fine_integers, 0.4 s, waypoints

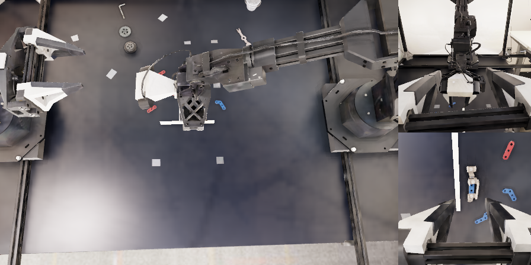R 21 -11 85, 4 7 -100, 100 -1 4, 38. L 8 178 321, 2 -100 3, -100 -2 4, 58. Camera -232 -22 785, 25 -1 -97, -3 -100 0
2140,-1117,8477,-22083,-21991,-1162,3831,768,17766,32051,12220,-11446,12065,5820

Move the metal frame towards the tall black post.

2730,-696,7939,-22486,-22342,-472,3842,764,17765,32054,12216,-11452,12070,5820
